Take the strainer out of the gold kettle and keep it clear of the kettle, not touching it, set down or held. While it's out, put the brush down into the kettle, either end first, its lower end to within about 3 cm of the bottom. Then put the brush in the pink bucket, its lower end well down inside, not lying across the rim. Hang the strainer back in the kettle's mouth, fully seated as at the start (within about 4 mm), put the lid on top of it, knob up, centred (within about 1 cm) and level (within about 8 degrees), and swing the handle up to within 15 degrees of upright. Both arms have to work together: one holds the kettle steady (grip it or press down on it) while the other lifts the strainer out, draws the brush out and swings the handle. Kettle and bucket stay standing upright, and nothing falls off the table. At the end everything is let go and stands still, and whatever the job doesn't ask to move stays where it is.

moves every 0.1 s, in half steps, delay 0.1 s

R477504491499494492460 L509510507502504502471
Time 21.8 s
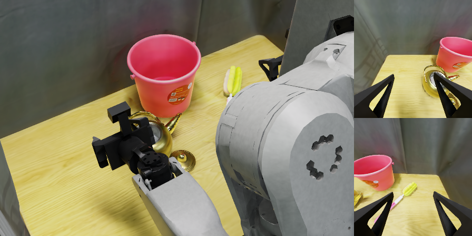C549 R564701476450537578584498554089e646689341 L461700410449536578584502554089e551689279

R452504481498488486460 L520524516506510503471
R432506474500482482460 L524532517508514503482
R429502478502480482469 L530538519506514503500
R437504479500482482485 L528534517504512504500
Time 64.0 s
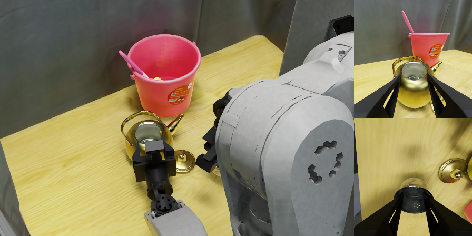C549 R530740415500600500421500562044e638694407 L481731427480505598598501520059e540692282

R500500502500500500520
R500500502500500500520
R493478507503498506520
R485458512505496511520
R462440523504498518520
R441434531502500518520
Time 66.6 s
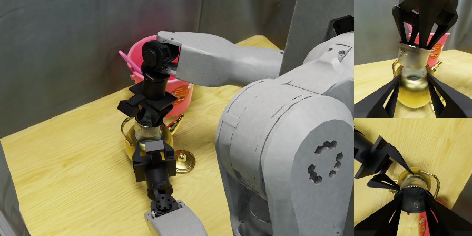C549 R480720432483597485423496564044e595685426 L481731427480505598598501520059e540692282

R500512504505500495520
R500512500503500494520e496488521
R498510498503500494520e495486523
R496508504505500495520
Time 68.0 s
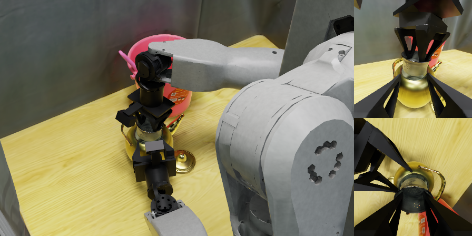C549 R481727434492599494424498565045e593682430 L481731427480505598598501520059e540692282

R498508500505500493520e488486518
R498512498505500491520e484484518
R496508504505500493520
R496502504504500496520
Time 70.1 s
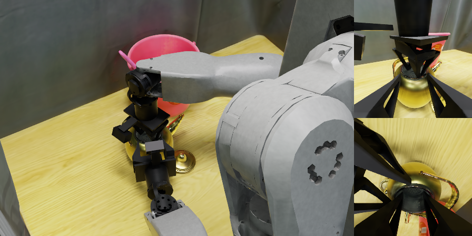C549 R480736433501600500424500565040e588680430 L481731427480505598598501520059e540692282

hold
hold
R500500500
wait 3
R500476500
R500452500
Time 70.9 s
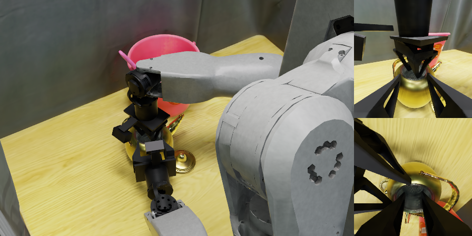C549 R480736433501600500424500565035e588680430 L481731427480505598598501520059e540692282

R502440500493502509500
R501438508488504520500
R521458508480508522510
R540482499476508523510
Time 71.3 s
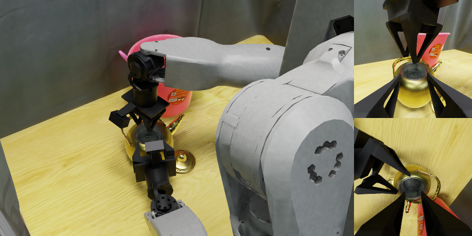C549 R479723433491599495425497566037e591680432 L481731427480505598598501520059e540692282

R554502484473510523507
R560510479472514521500
R564520476474518519500
R563526474474520519500
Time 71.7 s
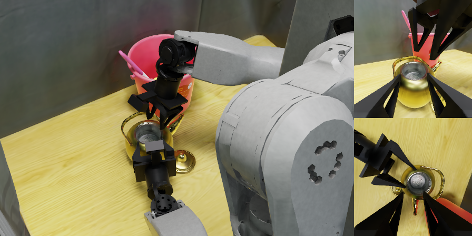C549 R487721432473594479432496573044e607687425 L481731427480505598598501520059e540692282

R561534471476524517500
R561540471478528515500
R553548470479534510500e563536388
R547552470481536506500e548534378
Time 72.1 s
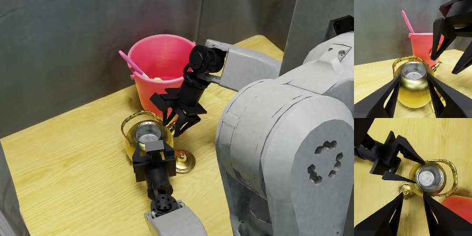C549 R496725429459587473444499583044e620693412 L481731427480505598598501520059e540692282

R531540474486528504500e527524404
R517536470488526501500e511520408
R507534475490526499500
R502526486492522499500
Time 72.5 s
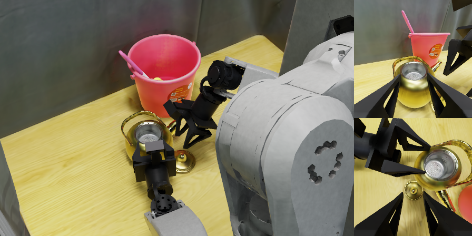C549 R502733426452584475461506592044e626698396 L481731427480505598598501520059e540692282

R501520490494518499500
R498518496496516498500e479506440
R498518496496514498500e474506437
R494518485498508496500
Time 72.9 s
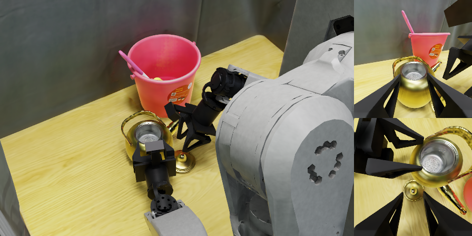C549 R503737427450585480474507596044e624699386 L481731427480505598598501520059e540692282

R496516480497500494500
R502516496501500494500
R503512508503500494500e479500478
R503508506e479500476
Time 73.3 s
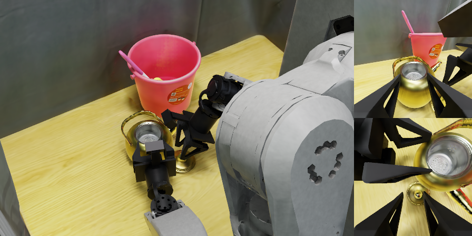C549 R503740425454587481476508597044e621699381 L481731427480505598598501520059e540692282

R496502498
R492500485
R500502496
hold
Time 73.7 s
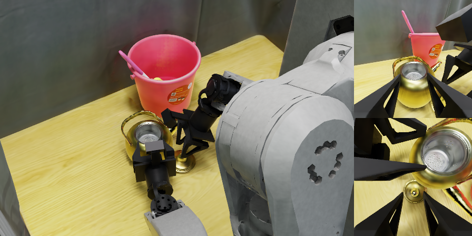C549 R502740425454587482476508597044e619699379 L481731427480505598598501520059e540692282

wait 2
R498512498502500498500
R496522498503500494500
R498538500505500489500
R496544502507502487500e467498476
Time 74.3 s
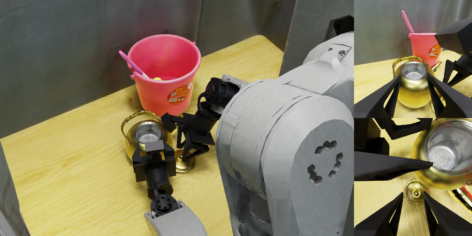C549 R502744424457588481476509597044e618699378 L481731427480505598598501520059e540692282

R497532506507502489500e464498470
R492518497
R492508487498498498460
R500506500500500498460
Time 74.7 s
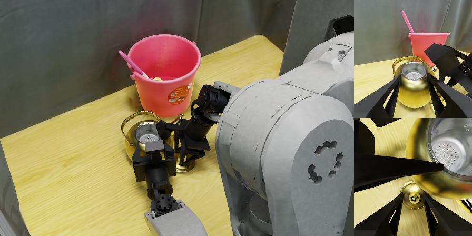C549 R501749424461591484477507597037e613699375 L481731427480505598598501520059e540692282

R500502504502500498469
R500500504502500500478
R502500504500502500478
R502502504500502500478
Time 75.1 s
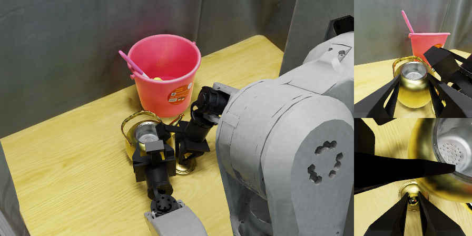C549 R501750424462591484477507597023e613699375 L481731427480505598598501520059e540692282

R510492503
R518484502
R530460502e514500480
R534444500e513500474
R520458500
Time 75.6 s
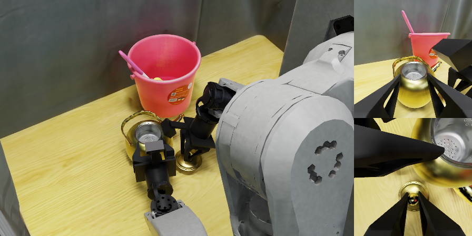C549 R508744426464592486478506597023e616699374 L481731427480505598598501520059e540692282

R501482492
R498498496
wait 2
R502476500498492502490
R504454502496486504490
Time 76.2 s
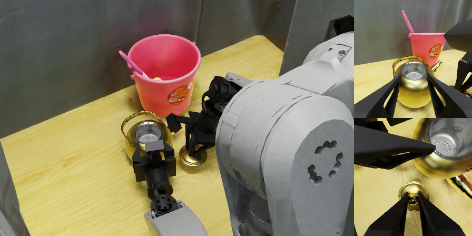C549 R508741424463591483476508597023e617699374 L481731427480505598598501520059e540692282

R501424510495478507490
R501410524495474509490e492500555
R478404533495474513490e469496566
R454408534491478513490
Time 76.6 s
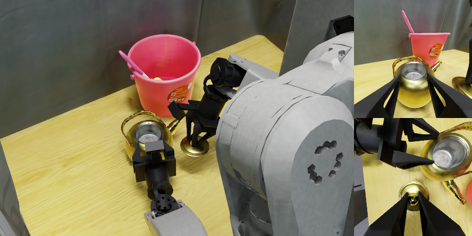C549 R508726426462588472460512591023e615699382 L481731427480505598598501520059e540692282

R431436528493484513490
R423466531497494512490
R426482523497498510490e453488548
R431498512495498509490e463488547
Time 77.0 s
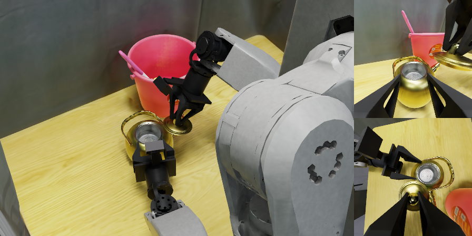C549 R494717430457583464452513587023e605697392 L481731427480505598598501520059e540692282

R438504521499498508490
R447508532501502506490
R465504512
R465496496497492506490e490492531
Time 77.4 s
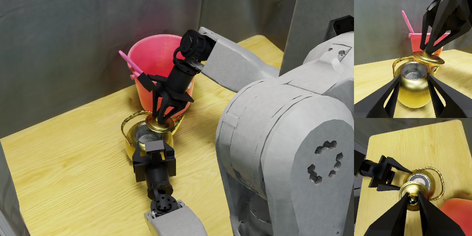C549 R485719434454581463452512587023e599696397 L481731427480505598598501520059e540692282

R468496498497488510490e495490543
R481500510501490506490
R495510525508500497490
R499516508507500493490
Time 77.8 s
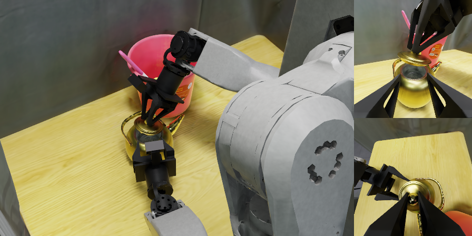C549 R480718432453578458446512583023e597694401 L481731427480505598598501520059e540692282

R498512502505500495490e511496523
R500512500504500496490e513496525
R503512508505500495490
R504512514507502495490
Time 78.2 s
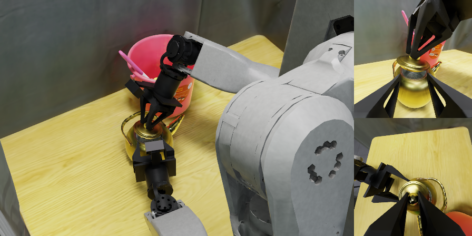C549 R479721431456580460446511583023e598694404 L481731427480505598598501520059e540692282

R501514506505500495490
R500514500505500495490
R498508504
R498502504
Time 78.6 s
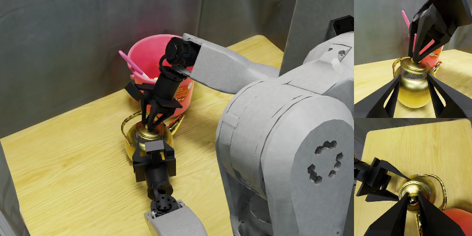C549 R480724432458583463447511584023e598694405 L481731427480505598598501520059e540692282

hold
hold
R495504505502500498490
R493510505
R491512507504500496490
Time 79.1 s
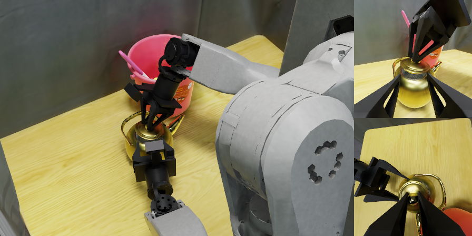C549 R479725433459584464447510584023e598693406 L481731427480505598598501520059e540692282

R493510505
R496506502504500498490
R498506502505500495490
R502508502507500493490
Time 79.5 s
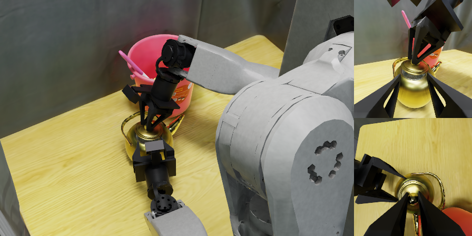C549 R479727434462586467447509585023e597693407 L481731427480505598598501520059e540692282

R502504502505500493490
R502502502504500496518
R500500502502500498518
R500500500500500500516
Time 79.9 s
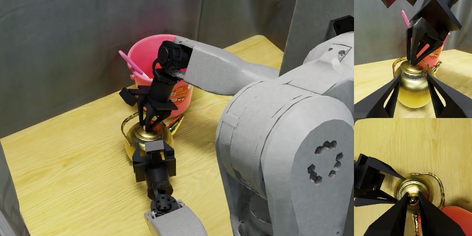C549 R478727434464588469448508585037e596692407 L481731427480505598598501520059e540692282

hold
hold
hold
hold
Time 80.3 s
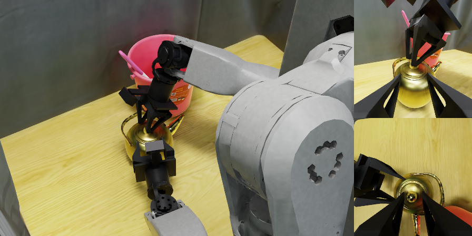C549 R478727434464588469448508585039e596692408 L481731427480505598598501520059e540692282

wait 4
R502474500
R502450500
R497450508514498502500
R492462515531494504500
R490476519537494506489
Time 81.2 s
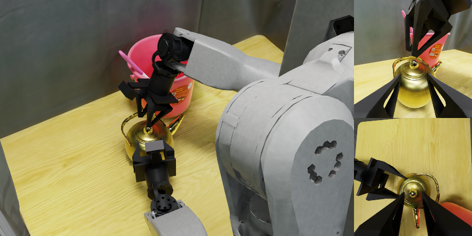C549 R478719435464590476446500584039e597692410 L481731427480505598598501520059e540692282

R487482526537496508489
R484494538539498506494
R481502541541498503500e493502489
R477516541538500500500e482502484
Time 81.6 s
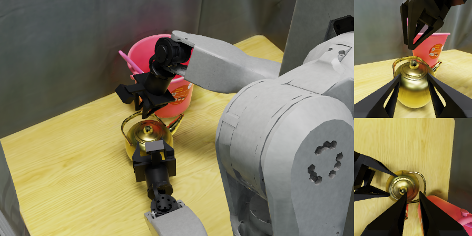C549 R476718440462592497444479580027e598691412 L481731427480505598598501520059e540692282

R476526533532502496500
R483530510517500494500
R489524511511500493500
R490520519509502495500e478500482
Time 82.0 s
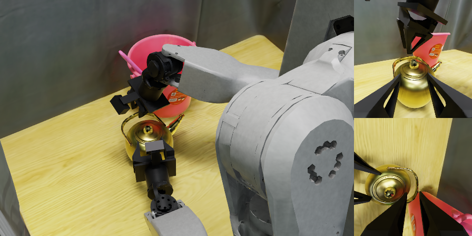C549 R473724445465592515443466575027e595691410 L481731427480505598598501520059e540692282

R490518517509502495500e477502476
R490516499505500495500
R493520491
R494516501504500496500
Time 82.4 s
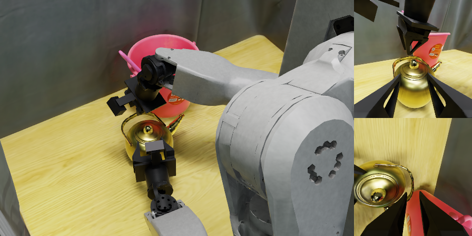C549 R471727447468593521443464574027e592691408 L481731427480505598598501520059e540692282

R496510504
R496510504e490502483
R492508503e490502481
R492508499
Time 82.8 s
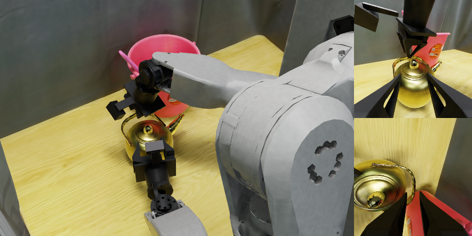C549 R471728449470593522443464573027e591691408 L481731427480505598598501520059e540692282

R497510494
R500504496
hold
hold
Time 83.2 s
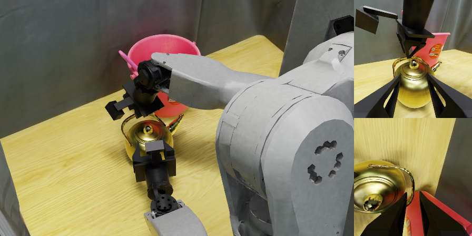C549 R470729449470593522443464573027e590691406 L481731427480505598598501520059e540692282

R492516499
R483532496
R483540494498500500496
R486534498 L500502500
R490524499498500500487
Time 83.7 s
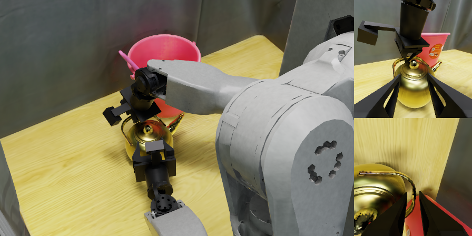C549 R468735449470592523442463573025e588691405 L481731427480505598598501520059e540692282

R495518505500502500490 L500504500
R494508503500500500488
R496504500498500500494 L500504500
R501490494496500498500 L500504500
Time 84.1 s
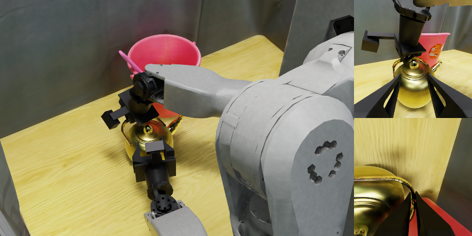C549 R467738450469592524443462573009e586691404 L481731427480504598598501520059e540692282

R503478492494500497500 L500504500
R512458482491500495500e507496521
R519448472489500493500 L500504500
R523444459489498493507
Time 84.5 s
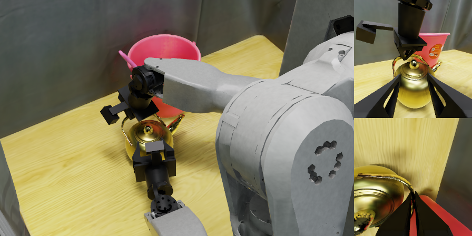C549 R467732449471593521443465574007e587690406 L481731427480504598598501520059e540692282

R529452456489500493506 L500504500
R522470465491498495500
R520484467491498495506
R523488469491500493506e508506485
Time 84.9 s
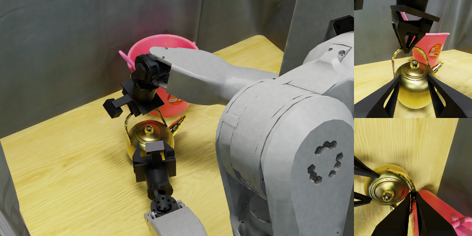C549 R471723443474595517442470575013e589690408 L481731427480504598598501520059e540692282

R522486465491500495500e508508479
R519494470494500497500
R517500476496500496500
R515500476494498497500
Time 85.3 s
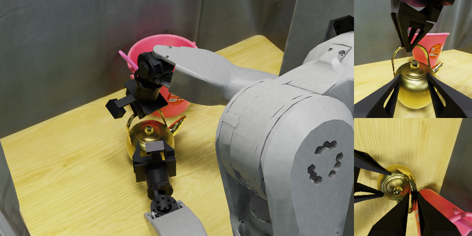C549 R475720438476596514441474576018e590691406 L481731427480504598598501520059e540692282

R514502480496500496500
R514504482496500496500
R512504484e502506482
R512504484496500496500e501506478 L500502500
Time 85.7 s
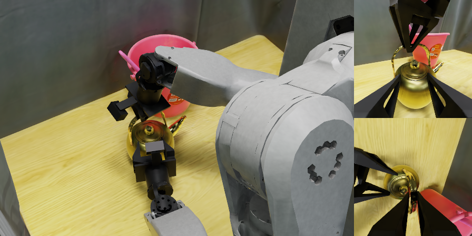C549 R476720436477596512440476576018e591692406 L481731427480504598598501520059e540692282

R512504482496500496500
R507500487
R502498496
hold
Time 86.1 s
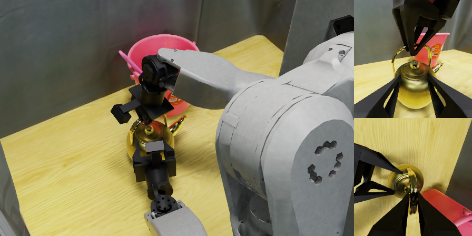C549 R479721434479597510440479577018e592693404 L481731427480504598598501520059e540692282

hold
R500500498500500500515
R502500498500500500515
R502500500500500500510
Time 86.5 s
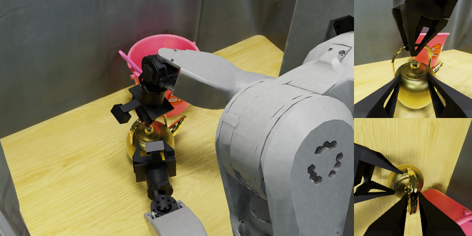C549 R479721434479597510440479577027e592693404 L481731427480504598598501520059e540692282

hold
hold
hold
R502488498 L500492500
R504476498 L500482500
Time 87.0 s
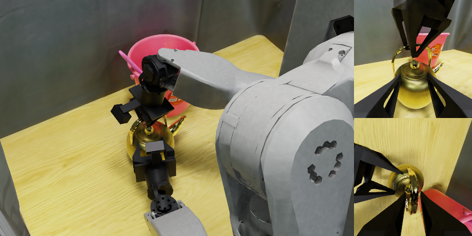C549 R479720434479597510440479577032e592693404 L481731427480504598598501520059e540692282

R506460497 L503462488
R508450499 L505440477
R503434506e487494506 L508430461506500503500
R499428508e500470587 L505424453511500505500
